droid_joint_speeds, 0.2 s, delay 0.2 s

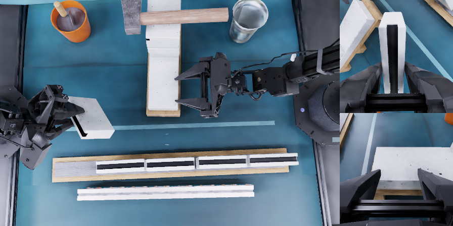R joints -12 13 56 -13 -49 6, 57 -43 89, 4 94 -34, 100 -4 -1, 54. L joints -16 -40 64 33 31 11, -15 207 145, 9 -66 -75, -60 56 -57, 30. Camera -156 -11 847, 20 -1 -98, -4 -100 0

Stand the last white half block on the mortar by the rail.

[0.00, 0.00, 0.00, 0.00, 0.00, 0.00, 0.19, -0.50, 0.29, -0.31, -0.32, 0.66, -0.72, 0.73]
